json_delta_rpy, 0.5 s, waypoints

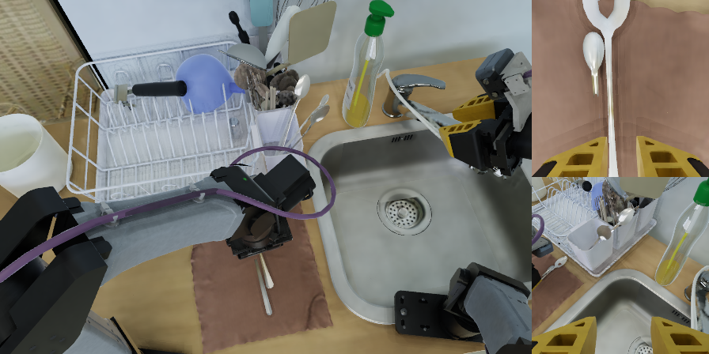R 210 -249 431, 65 57 -51, 66 -75 1, 30. L 179 30 192, 17 -4 -98, 14 -99 6, 14. Camera -74 21 882, 48 -2 -88, -14 -99 -5

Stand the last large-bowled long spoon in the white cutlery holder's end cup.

{"right": {"position": {"x": 0.0, "y": -0.1, "z": 0.0}, "grip": 0.32}, "left": {"position": {"x": -5.6, "y": 7.3, "z": -28.0}, "rotation": {"roll": 4.7, "pitch": 3.5, "yaw": 0.1}}}
